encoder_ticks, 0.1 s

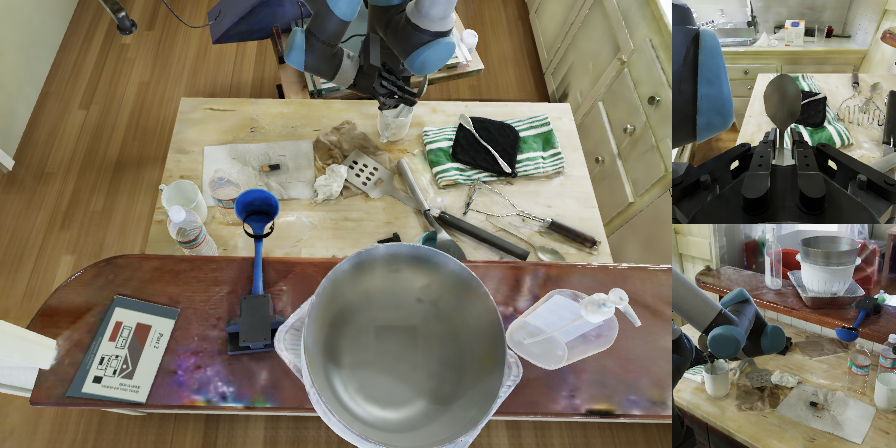R joints -241 -100 140 -72 -65 -165, 251 36 138, 0 88 -48, 100 0 0, 16. Camera 989 -115 935, -45 -1 -89, -2 100 0
-700,910,3645,1223,1307,169,16

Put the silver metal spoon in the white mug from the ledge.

-700,921,3649,1209,1307,169,47
